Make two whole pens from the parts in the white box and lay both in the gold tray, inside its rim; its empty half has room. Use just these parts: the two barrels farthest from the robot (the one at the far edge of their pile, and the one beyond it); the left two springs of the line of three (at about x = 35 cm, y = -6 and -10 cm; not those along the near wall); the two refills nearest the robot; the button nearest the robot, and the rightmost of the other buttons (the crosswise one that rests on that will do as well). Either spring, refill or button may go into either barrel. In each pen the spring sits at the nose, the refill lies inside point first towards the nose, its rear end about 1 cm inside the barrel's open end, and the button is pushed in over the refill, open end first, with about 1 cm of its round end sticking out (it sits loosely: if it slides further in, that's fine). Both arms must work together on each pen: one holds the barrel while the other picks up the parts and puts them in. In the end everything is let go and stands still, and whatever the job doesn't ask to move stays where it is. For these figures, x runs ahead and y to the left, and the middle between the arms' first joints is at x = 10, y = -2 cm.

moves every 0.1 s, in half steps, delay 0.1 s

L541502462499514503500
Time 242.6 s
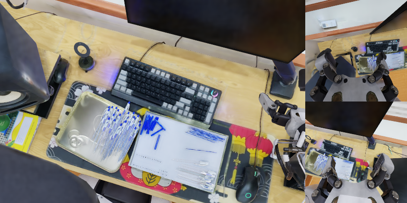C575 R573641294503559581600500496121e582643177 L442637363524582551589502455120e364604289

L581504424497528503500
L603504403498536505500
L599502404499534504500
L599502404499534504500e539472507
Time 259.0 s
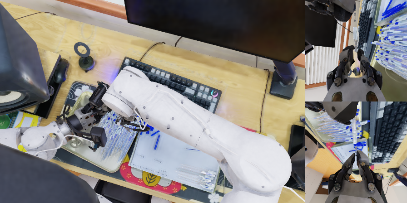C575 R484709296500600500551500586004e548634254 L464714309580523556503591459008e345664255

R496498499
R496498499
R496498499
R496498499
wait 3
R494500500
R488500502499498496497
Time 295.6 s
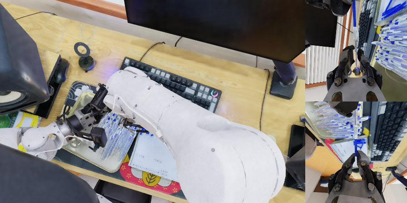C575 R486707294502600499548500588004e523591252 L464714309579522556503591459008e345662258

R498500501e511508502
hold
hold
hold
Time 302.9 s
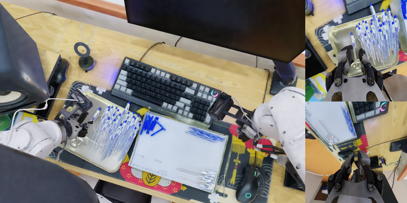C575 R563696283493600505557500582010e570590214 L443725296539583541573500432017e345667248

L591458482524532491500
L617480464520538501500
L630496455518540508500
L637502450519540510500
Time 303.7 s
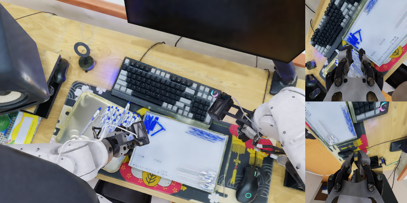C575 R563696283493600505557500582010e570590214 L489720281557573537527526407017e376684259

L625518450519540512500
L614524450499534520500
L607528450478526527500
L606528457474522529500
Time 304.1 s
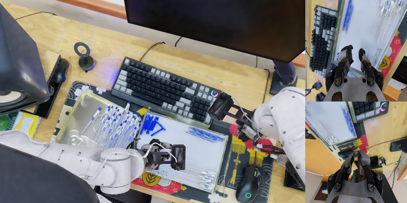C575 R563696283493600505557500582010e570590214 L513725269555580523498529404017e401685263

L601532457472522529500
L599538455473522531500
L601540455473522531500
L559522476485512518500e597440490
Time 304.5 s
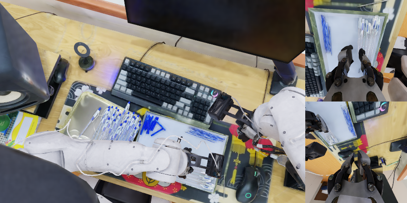C575 R563696283493600505557500582010e570590214 L534733257538592496476506403017e429679262

L518506502498500505500e530472506
L500502511
hold
hold
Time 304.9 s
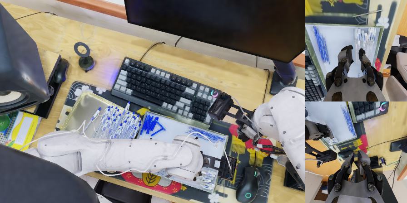C575 R563696283493600505557500582010e570590214 L539735256533594491473501404017e439673261

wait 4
L498512501
L497522503500498500500
L494526502
L496524499e502492510
L499516503e505488513
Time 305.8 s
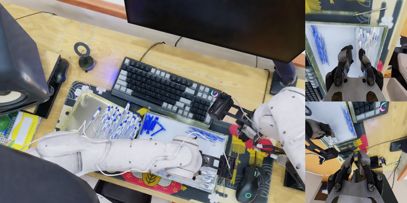C575 R563696283493600505557500582010e570590214 L539738256534594491474500403017e439673261

L499510515
L501508515
L500510513
L504506511
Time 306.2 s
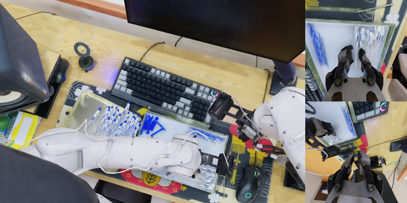C575 R563696283493600505557500582010e570590214 L539741258533594492475501403017e439671262

L503504509
L504500505500500500483e505488509
L503500501500500500483e505490507
L499500504503502501492
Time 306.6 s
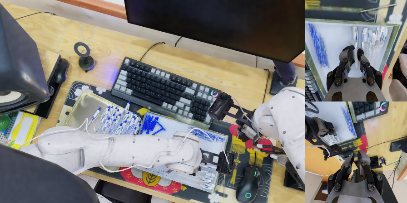C575 R563696283493600505557500582010e570590214 L539742259533594491475500403008e440670263

L498500501500500500492
L500500500500500500492
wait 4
L497460499488502485492
L496418499476502470492
L471396513472502463492
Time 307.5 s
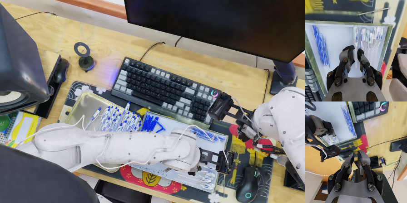C575 R563696283493600505557500582010e570590214 L539736259539591486473497404008e435671266

L449394517470502460492
L444416521470502460492
L447438519470502460492
L446458522495496463492
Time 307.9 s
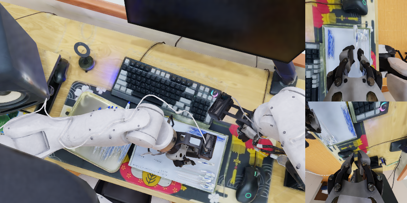C575 R563696283493600505557500582010e570590214 L530717261562571467468484407008e413677273

L444468527518488468492
L439474518527488469492
L434482522531486468492
L429494522531486469492
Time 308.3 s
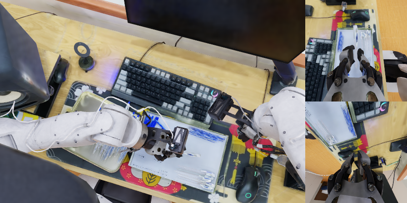C575 R563696283493600505557500582010e570590214 L520711268580557481473505404008e391681270

L427502522531486469492
R455516489501496502500 L430506523531486469492
R411532477502492506500 L430510525530486472492
R384540468501486508500 L430512530530486472492
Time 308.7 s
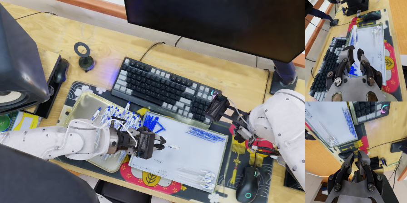C575 R558698281493600506557499582010e570590214 L506709275592538503489534407008e369679262

R384542468500486506500 L430514536532484471492
R384542468502486506500 L428518543535484491492
R386542467502486506500 L429522545536482510492
R385544465501486508500 L430508553537480514492
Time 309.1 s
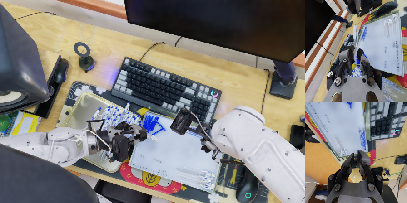C575 R535706276488599508550499586010e569591219 L492711284595523521504558419008e356675256

R385544465501486508500 L430510553538480516492
R384544463500486506500 L423512564538480518492
R384544463500486506500 L419512570539480520492
R392556467500486506500 L415512576539480520492
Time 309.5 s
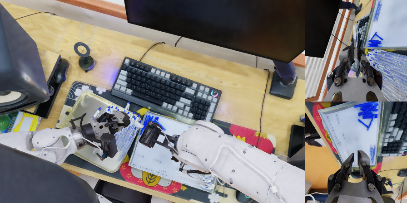C575 R513715271483598509543499590010e564596230 L477713297587524542507580440008e349668255

R400568471500486506500 L415510576538480518492
R408582474498486507500 L446510545523488511492
R413590478500486506500 L483506512506496504492
R450558484499492504500 L499500498
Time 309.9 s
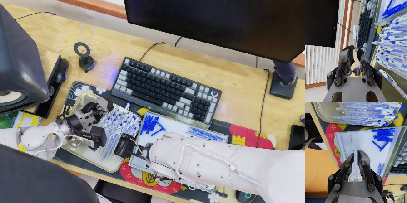C575 R494729266478597509535499594010e556606244 L464714309580522556504591459008e345664255

R481520488
hold
hold
hold
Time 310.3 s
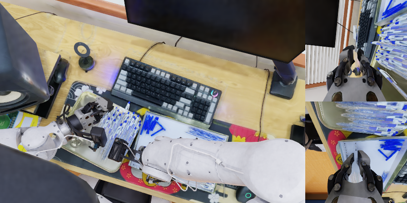C575 R490734265476597508533500594010e553612249 L464714309580522556503591459008e345664255

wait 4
R498516501
R498534501
R501534497
R503526497
R502516499
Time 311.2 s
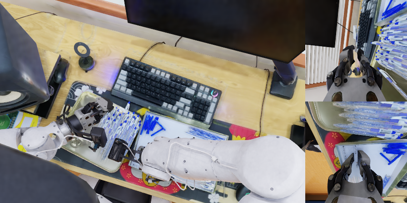C575 R489738265476597508533500595010e552615251 L464714309580522556503591459008e345664255

R504512499
R504508499
R504506499
R502504499500500500490
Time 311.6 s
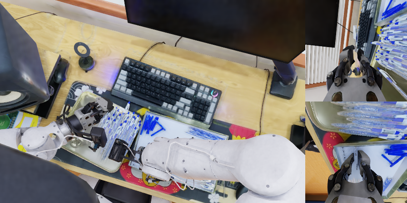C575 R489740265476597508533500595010e551617251 L464714309580522556503591459008e345664255

R502504499500500500490
R504502499
R504502499
R504502499
R504502499
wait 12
R503458503
R505414509
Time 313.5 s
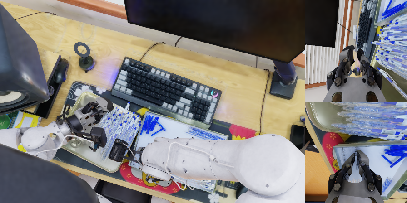C575 R489740265476597507533501595003e551615251 L464714309580522556503591459008e345664255

R505390549498508490497
R512392579494518479497
R510394603496520476497
R511398605494518477497
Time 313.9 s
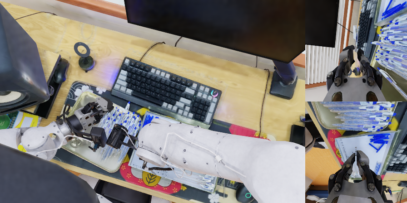C575 R492721273487599503541503591003e550603248 L464714309580522556503591459008e345664255

R494422596495514481497
R479444582499512485497
R455480559500506494497
R438504546
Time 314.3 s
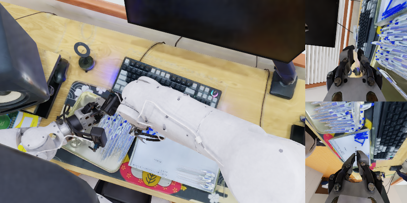C575 R491707290500600500551500586004e540597250 L464714309580522556503591459008e345664255

R451512524
R471506513
R489500504
R494498500
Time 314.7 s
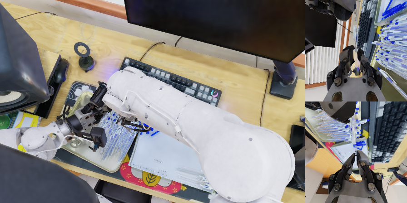C575 R484709295501600500551500586004e533600255 L464714309580522556503591459008e345664255

R496498499
R496498499
R496498499
R496498499
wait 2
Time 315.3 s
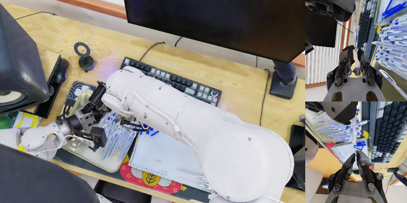C575 R483708296500600500551500586004e533600255 L464714309580522556503591459008e345664255

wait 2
R496500499499498498497
R494500500
R492500503
R495500504
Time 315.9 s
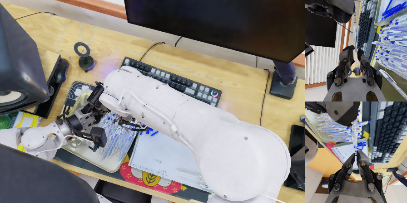C575 R482708296501600500550500587004e532601255 L464714309580522556503591459008e345664255

R495500504
R496502501
hold
R498500501
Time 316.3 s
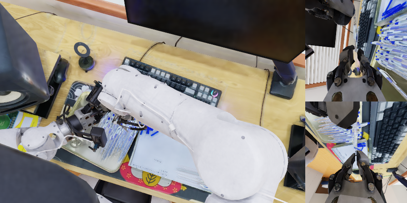C575 R482709296501600499550500587004e531601255 L464714309580522556503591459008e345664255

hold
hold
R499502503
hold
hold
R498500501
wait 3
R498502501
R496502501
R496500501
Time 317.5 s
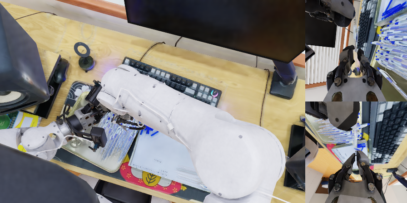C575 R481709297501600500550500587004e530601256 L464714309580522556503591459008e345664255

hold
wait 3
R491504505
R483506511
R488504507499500498514
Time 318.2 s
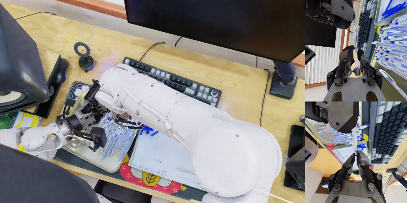C575 R480709297501600500550500587004e529602256 L464714309580522556503591459008e345664255

R496502501499500498505
hold
hold
hold
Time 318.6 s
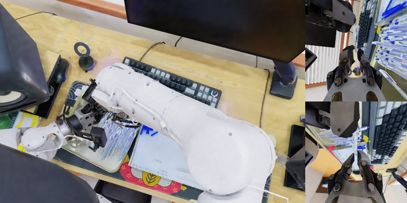C575 R478710298502600499550500587007e528603257 L464714309580522556503591459008e345664255

hold
hold
R542478476
R585458454
R614472456508496504500
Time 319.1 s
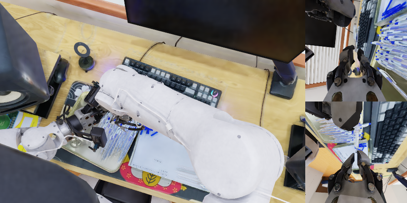C575 R483707294502600499550500587007e532600254 L464714308580522556503591459008e345664255

R616496462513492506500
R621526464515492507500 L500500500489500483492
R622544473519490510500 L500500500481500466492
R624554472519488510500 L497504503478500463492
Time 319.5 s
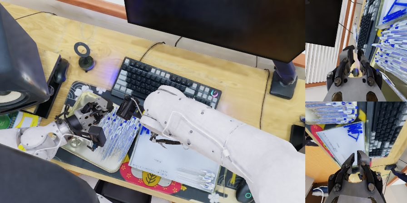C575 R507708289497599510544492590007e552595241 L464713308582518555512588454008e345664255

R623556470519490510500 L499504503477500461492
R623558470517490511500 L499504503477498461492
R625562469517490511500 L498506501477500461492
R592578477514496508500 L498504501477500461492
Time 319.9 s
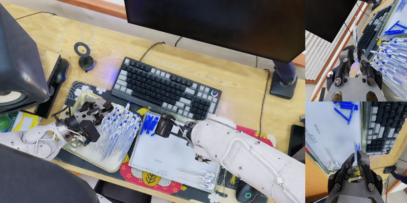C575 R531720284488596524535482592007e568600228 L464713308585502553536572440008e347668252

R560594483508500505500 L499504503478498463492
R523562487 L500504500486500480492
R509524488 L500506500
R500502500
